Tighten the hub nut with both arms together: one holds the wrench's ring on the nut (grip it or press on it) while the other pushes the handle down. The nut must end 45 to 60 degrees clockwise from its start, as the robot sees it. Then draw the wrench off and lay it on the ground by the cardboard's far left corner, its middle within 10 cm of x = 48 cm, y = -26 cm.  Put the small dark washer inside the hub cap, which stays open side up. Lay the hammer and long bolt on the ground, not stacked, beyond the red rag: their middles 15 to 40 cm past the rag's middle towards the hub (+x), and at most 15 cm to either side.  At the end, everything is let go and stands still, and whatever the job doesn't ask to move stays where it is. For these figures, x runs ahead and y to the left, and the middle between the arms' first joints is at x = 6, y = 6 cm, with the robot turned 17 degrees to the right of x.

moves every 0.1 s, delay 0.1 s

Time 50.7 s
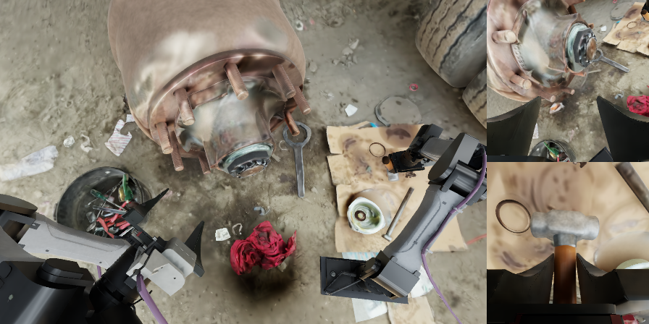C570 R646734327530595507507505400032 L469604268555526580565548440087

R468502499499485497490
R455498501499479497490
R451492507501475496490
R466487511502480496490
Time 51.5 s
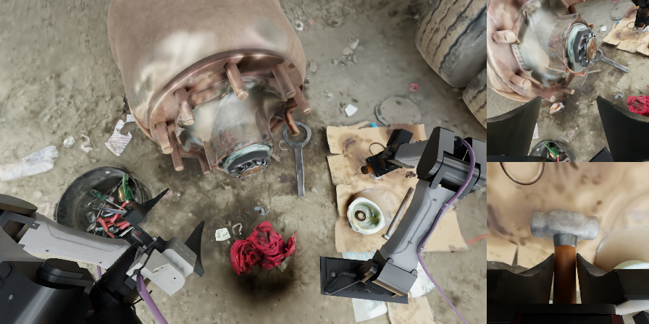C570 R625736327532592521543505410032 L469604268555526580565548440087

R462495503502479496490
R469495502501483497490
R464495503502480497490
R461494506504478496490
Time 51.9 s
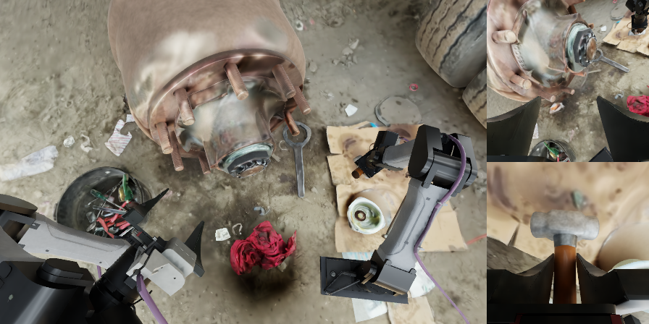C570 R615737327531591527559504419032 L469604268555526580565548440087

R469492506503482497490
R464493506503480498490
R460494507504479498490
R468494505504482498490
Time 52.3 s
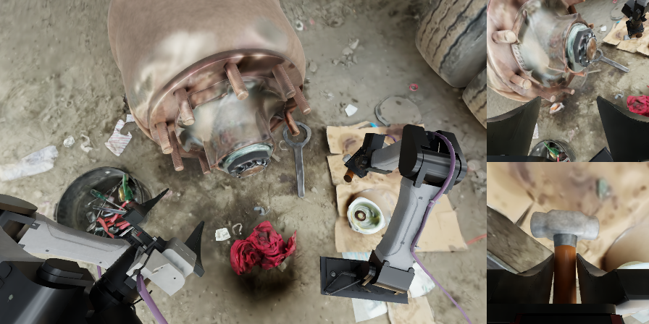C570 R603736328527589537575504434032 L469604268555526580565548440087

R462495504504480498490
R458495504505478498490
R466495504504482498490
R461495504504480499490
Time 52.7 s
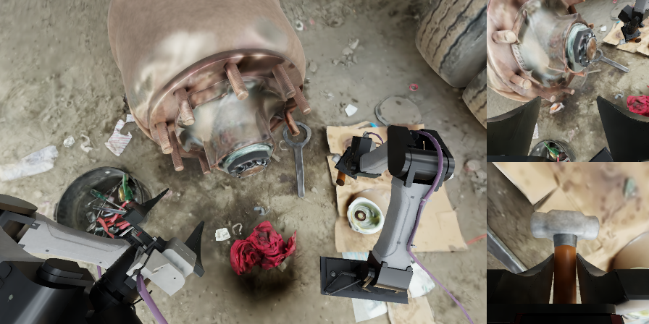C570 R594736329523587544585504448032 L469604268555526580565548440087

R458495505505478499490
R466495505504482499490
R461496504504480500490
R456496504505478501490
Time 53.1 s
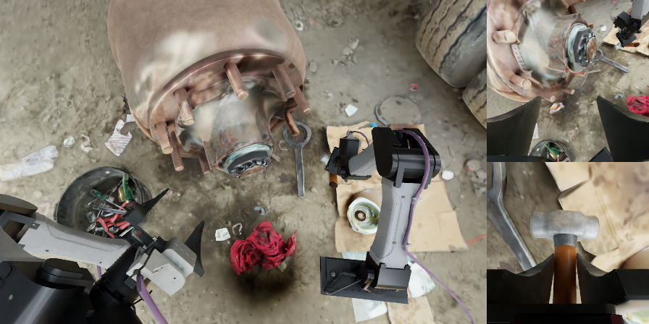C570 R584736330516585550593504464032 L469604268555526580565548440087

R464496503505482501490
R459498502505479501490
R455499501505477501490
R463500499504481501490
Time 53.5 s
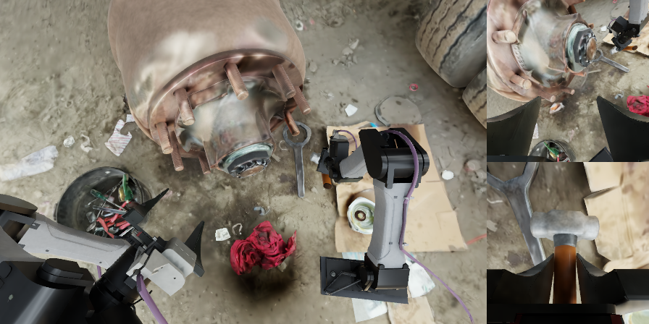C570 R574735332508582557598503482032 L469604268555526580565548440087

R458502498504478502490
R454503496504476502490
R462505495502480501490
R457507493502478502490
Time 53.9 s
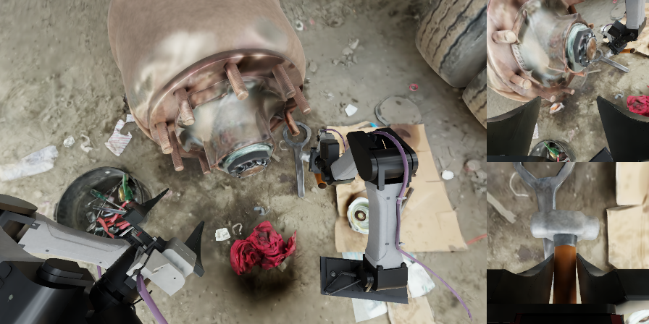C570 R562733334496579561600502503032 L469604268555526580565548440087

R453508493503476503490
R461508494503480503490
R456510493502478504490
R452513491501475504490
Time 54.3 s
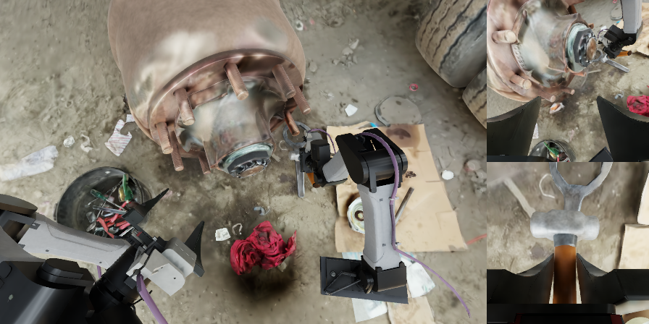C570 R553732335487576563598502518032 L469604268555526580565548440087

R460514492501479504490
R453513494502476505490
R448512498504474506490
R456510500504478506490
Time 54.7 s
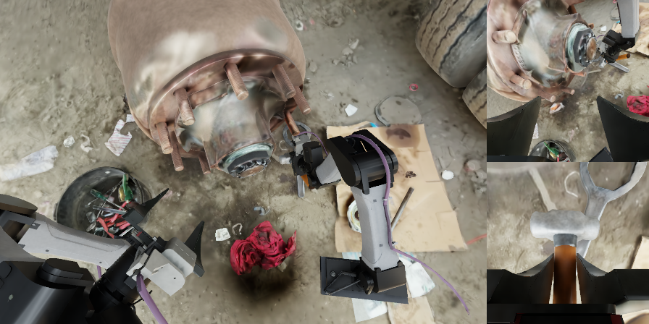C570 R544733333476576560593501536032 L469604268555526580565548440087

R450508500505475507490
R446507499504473508490
R454508498503477507490
R449508495503474508490
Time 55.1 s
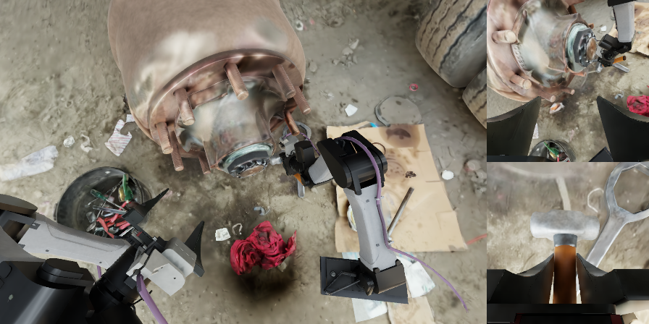C570 R533733336464573558585501552032 L469604268555526580565548440087

R445509493503472509490
R453510493502476508490
R448510491502473509490
R446510491502472509490
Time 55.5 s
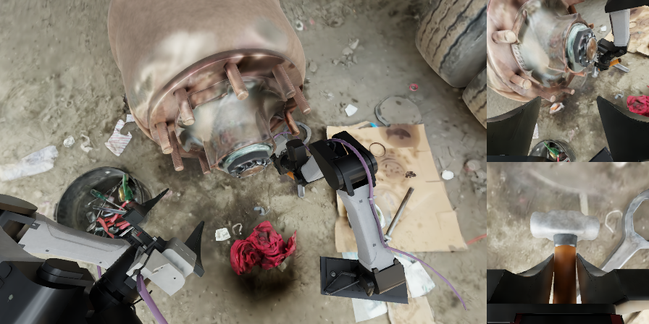C570 R523734336453571553575501566032 L469604268555526580565548440087

R452510493502475509490
R454512492502477509490
R458514492502479509490
R461516492502480508490
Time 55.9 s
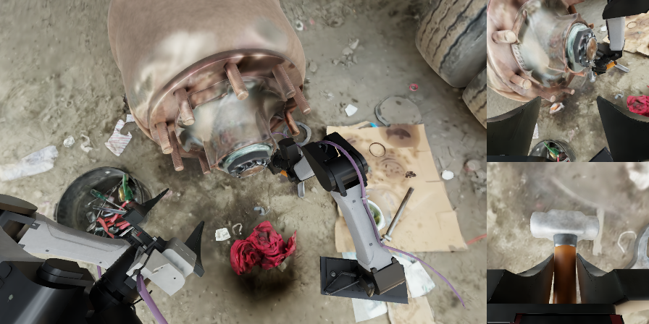C570 R514736337444568547564499577032 L469604268555526580565548440087

R467513490500482508490
R472513489500484508490
R474513490500486508490
R475513492500488508490
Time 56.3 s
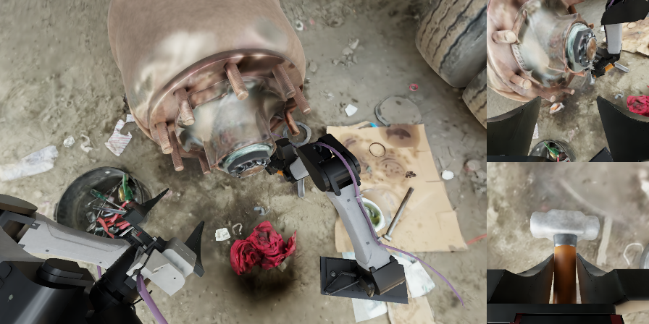C570 R511740337442569544559498581032 L469604268555526580565548440087

R475513491500488508490
R474512491500488508490
R474512491500488508490
R475511491500488509490
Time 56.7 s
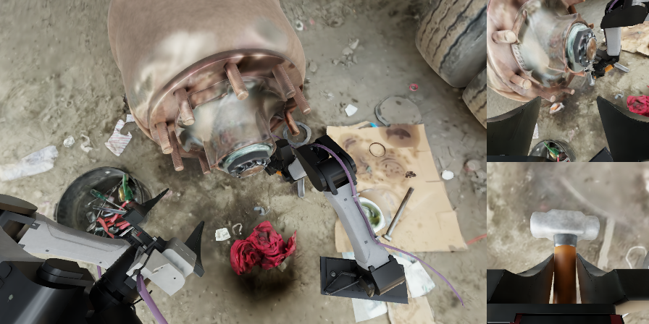C570 R510743338442569543557497582032 L469604268555526580565548440087

R476508490500489509490
R477506489499489509490
R477503490499489509490
R477502491500489509490
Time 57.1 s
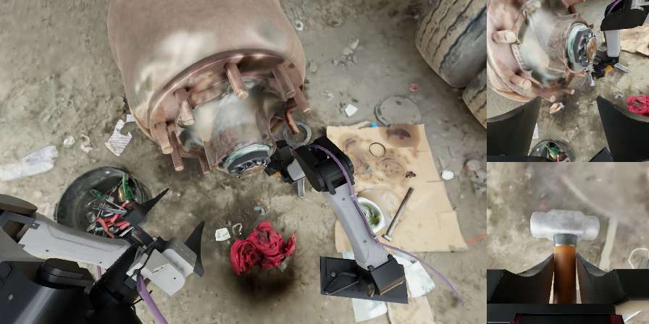C570 R510744338441569543557497582032 L469604268555526580565548440087

R477502491500489509490
R477503490499489509490
R479502489499490508490
R483500488498491507490
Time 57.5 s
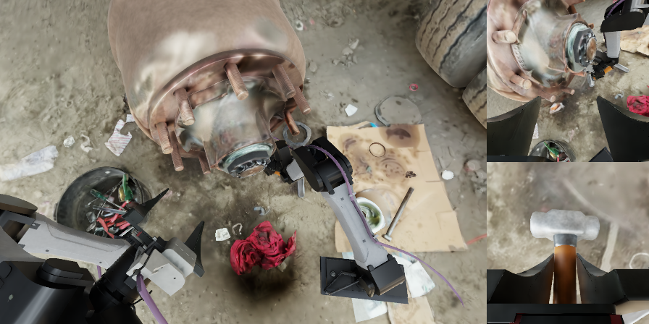C570 R508745338438567542554498584032 L469604268555526580565548440087

R488498490498493506490
R492498494498495505490
R495497498499497503490
R498498500
